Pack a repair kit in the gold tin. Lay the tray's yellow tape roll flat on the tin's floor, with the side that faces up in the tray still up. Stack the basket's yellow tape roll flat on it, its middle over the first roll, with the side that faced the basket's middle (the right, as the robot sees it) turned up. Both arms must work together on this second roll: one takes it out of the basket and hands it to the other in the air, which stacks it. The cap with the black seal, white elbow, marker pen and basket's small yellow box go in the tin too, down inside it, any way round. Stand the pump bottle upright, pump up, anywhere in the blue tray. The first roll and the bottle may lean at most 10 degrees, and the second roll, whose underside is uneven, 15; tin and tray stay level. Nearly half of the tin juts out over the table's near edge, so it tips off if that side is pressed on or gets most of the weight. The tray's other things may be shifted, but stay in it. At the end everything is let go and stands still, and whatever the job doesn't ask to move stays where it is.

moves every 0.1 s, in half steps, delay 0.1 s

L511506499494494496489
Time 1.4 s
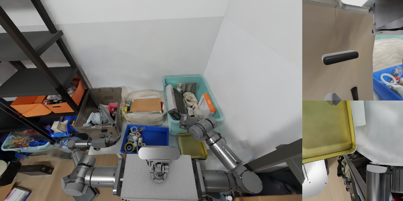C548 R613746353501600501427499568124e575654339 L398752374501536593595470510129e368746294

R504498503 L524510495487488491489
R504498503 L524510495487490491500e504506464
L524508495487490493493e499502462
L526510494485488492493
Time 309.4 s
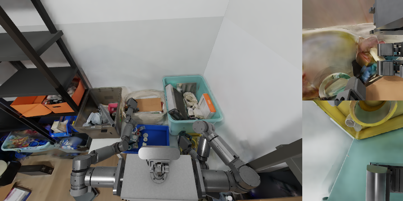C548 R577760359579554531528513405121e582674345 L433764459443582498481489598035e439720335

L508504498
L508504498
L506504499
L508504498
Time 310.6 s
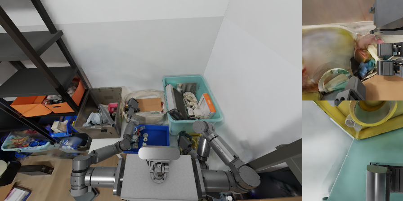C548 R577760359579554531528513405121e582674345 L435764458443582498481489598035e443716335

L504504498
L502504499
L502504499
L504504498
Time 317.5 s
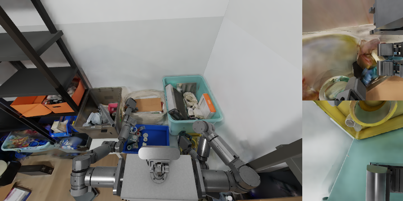C548 R577760359579554531528513405121e582674345 L431764459446584498481490598035e429724336

L501508497
L499506498
L500504500
L504504498
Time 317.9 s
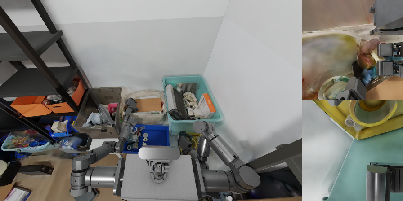C548 R577760359579554531528513405121e582674345 L431764459445584498481489598034e430724336

L507504496
L507504496499500498505
L505504497
L504504496
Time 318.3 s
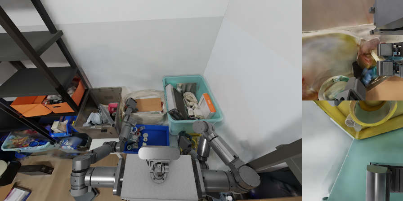C548 R577760359579554531528513405121e582674345 L431764459445584498481489598035e431724335

L505504497
L505506497
L507504496
L507504496
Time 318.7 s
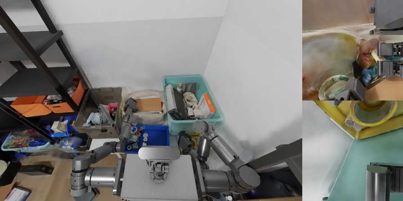C548 R577760359579554531528513405121e582674345 L431764459445583498481489598036e432724335

L507504496
L505504497
L504504498
L505504497
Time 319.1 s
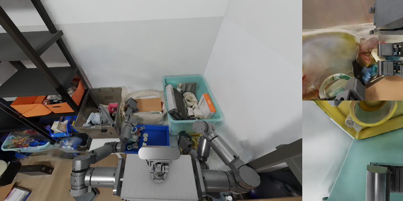C548 R577760359579554531528513405121e582674345 L432764459445583498481489598037e433723335

L507504496
L507504496
L507504496
L505504497
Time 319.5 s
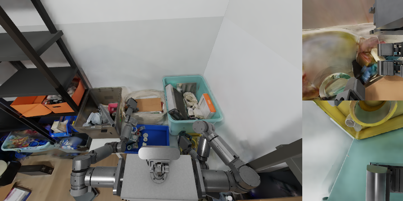C548 R577760359579554531528513405121e582674345 L433764458445583498481489598037e434723335

L504506498
L504504498
L504504498
L501504497
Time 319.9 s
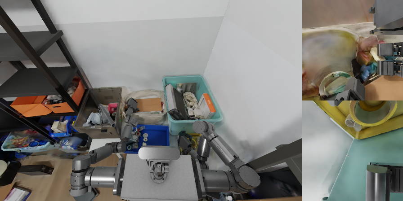C548 R577760359579554531528513405121e582674345 L433764458445583498481489598037e435723335

L501504497
L501506497
L502504499
L502504499
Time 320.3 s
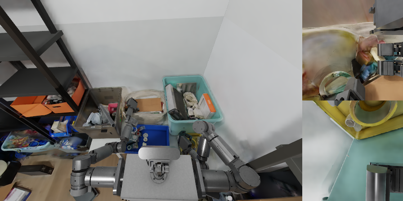C548 R577760359579554531528513405121e582674345 L433764458445584498481489598037e434723334

L502504499
L501504497
L503494496498500501500
L504482498499500503500e495504498
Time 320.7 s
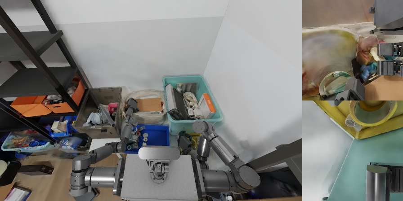C548 R577760359579554531528513405121e582674345 L433764458445583498481490598037e434723334

L496486502
L488492504
L484500504
L480504505
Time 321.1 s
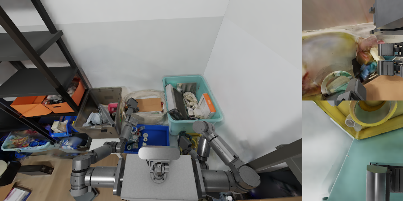C548 R577760359579554531528513405121e582674345 L433763458446584497481491598037e432724335

L488508504
L494514501
L497514499
L500512500
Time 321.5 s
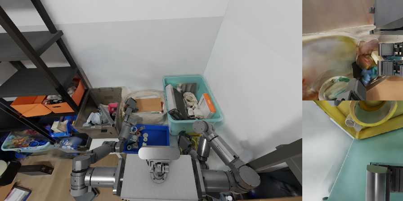C548 R577760359579554531528513405121e582674345 L431763459445584498481490598037e430724335

L502510499
L501508497
L499506498
L499504498
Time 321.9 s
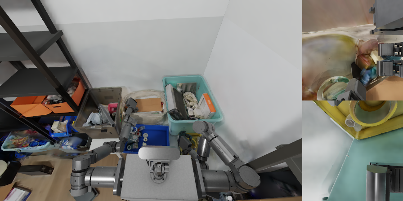C548 R577760359579554531528513405121e582674345 L431764459445583499481489598036e431724335

L505504497
L511506495
L512504494
L515504495
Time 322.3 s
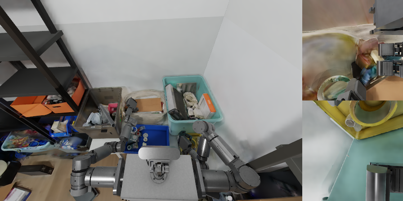C548 R577760359579554531528513405121e582674345 L432764459444583499481489598036e433723335

L515504495
L517504494
L511504495
L510504497
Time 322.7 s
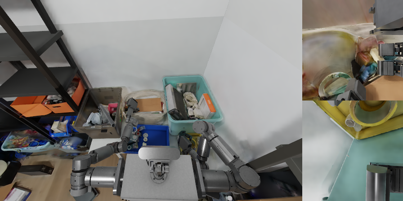C548 R577760359579554531528513405121e582674345 L433764458443582499481489598038e437722334

L510504497
L510498497
L505492497
L503486496
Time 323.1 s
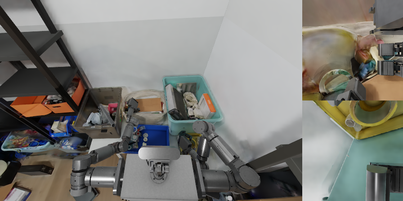C548 R577760359579554531528513405121e582674345 L436764458444583498481490598037e438721334

L502480499
L502482499
L502484499
L502492499
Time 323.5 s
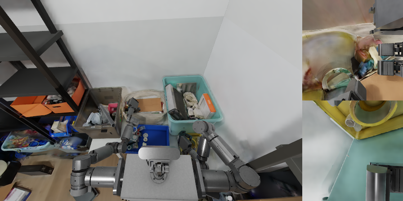C548 R577760359579554531528513405121e582674345 L437762457445583497481491598038e436723334

hold
hold
hold
L494486514501504506500
L488470529502508513500
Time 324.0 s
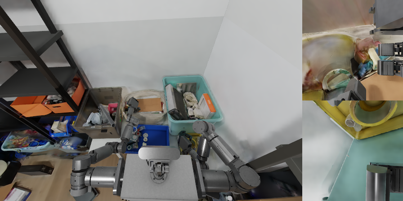C548 R577760359579554531528513405121e582674345 L437760457445583497481491598038e434723334

L485480528505514518495
L489496519504516521495
L493506513501514520500
L493502513502514517500
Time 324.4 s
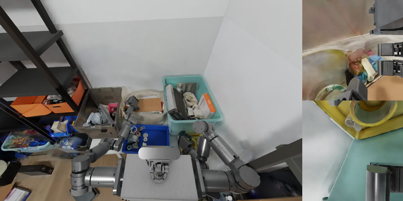C548 R577760359579554531528513405121e582674345 L434758462434575505492487599034e425722339

L493502513504514516500e452494515
L494504510503512514500
L491500509502510517500
L496500504500506509500
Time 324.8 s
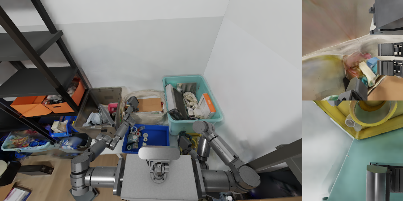C548 R577760359579554531528513405121e582674345 L433758464427567512503485599034e418721341

L498500505501506506500
L496502506502506508500
L496502506501508511500
L496502506501508511500e479484511
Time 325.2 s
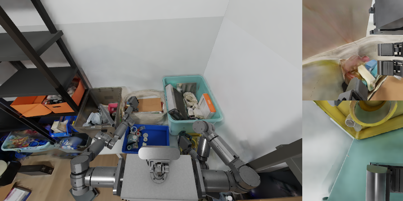C548 R577760359579554531528513405121e582674345 L433758465424562516509485598034e415719343

L496500506502506508500
L495498507503506510500
L498500505501504506500
L499500503500504504500
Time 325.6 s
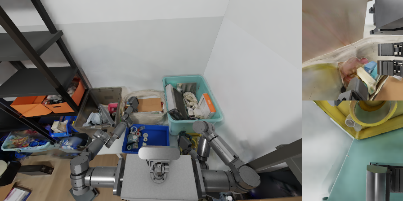C548 R577760359579554531528513405121e582674345 L432759466421558520514485598034e413717344

L499500503500504504495e489492505
L499500503501504506495
L496500504502506508500
L498502505501506506500
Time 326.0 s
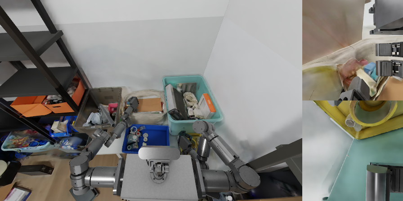C548 R577760359579554531528513405121e582674345 L432759467420555522517485597028e412715345

L496500506501504506500
L497500504501504506500
L499500503501506506500
L497502504502506508500
